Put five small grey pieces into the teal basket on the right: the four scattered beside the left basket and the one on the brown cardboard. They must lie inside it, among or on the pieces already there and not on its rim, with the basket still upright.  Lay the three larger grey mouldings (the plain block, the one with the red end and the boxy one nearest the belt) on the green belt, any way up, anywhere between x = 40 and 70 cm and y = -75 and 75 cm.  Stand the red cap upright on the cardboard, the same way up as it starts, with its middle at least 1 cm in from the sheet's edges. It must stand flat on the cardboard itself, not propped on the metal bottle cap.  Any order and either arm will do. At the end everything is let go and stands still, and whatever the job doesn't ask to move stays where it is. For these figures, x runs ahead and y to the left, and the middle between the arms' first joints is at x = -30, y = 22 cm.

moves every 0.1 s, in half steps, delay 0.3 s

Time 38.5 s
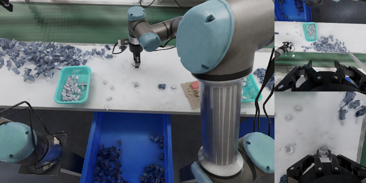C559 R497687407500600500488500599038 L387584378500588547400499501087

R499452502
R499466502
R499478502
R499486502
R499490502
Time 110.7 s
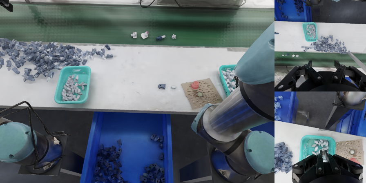C559 R620673359500600500401500485013 L387584378500588547400499501087

R500534500
R500522500500500500518
R500512500500500500518
R500506500500500500518
R499502502500500500518
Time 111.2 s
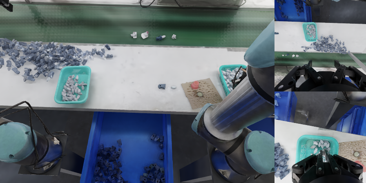C559 R621679359500600500401500485013 L387584378500588547400499501087

R499484502500500500516
R499466502
R499428502
R499392502
R500366500
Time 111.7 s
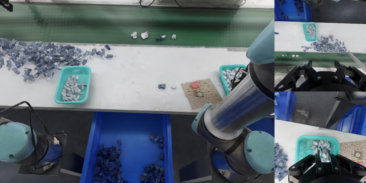C559 R621679359500600500401500485031 L387584378500588547400499501087

R498350499
R498340499500500500540
R498336499500500500540
R498374499500500500540
R498412499500500500540
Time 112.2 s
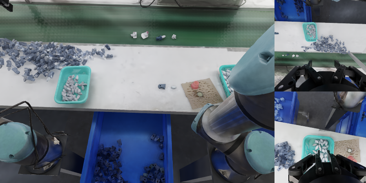C559 R621662360500600500401500485031 L387584378500588547400499501087

R498450499500500500540
R498474499500500500533
R498486499500500500518
R498492499500500500518
R498496499500500500514
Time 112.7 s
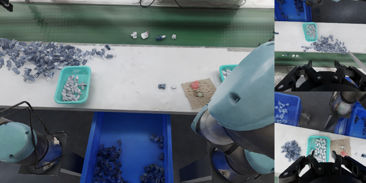C559 R621647359500600500401500485071 L387584378500588547400499501087

R500498500500500500505
hold
hold
hold
hold
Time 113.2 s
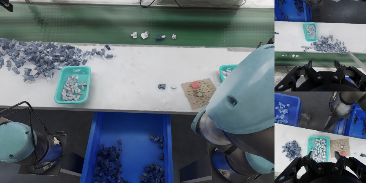C559 R620646359500600500401500485088 L387584378500588547400499501087

hold
hold
hold
hold
hold
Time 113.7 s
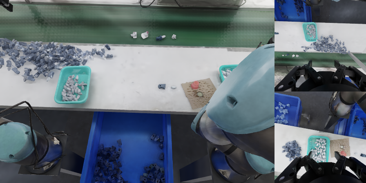C559 R621646359500600500401500485088 L387584378500588547400499501087

hold
hold
hold
hold
hold
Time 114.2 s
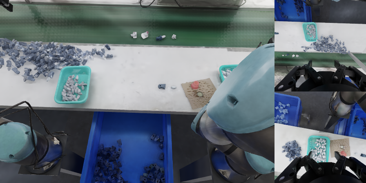C559 R621646359500600500401500485088 L387584378500588547400499501087

done
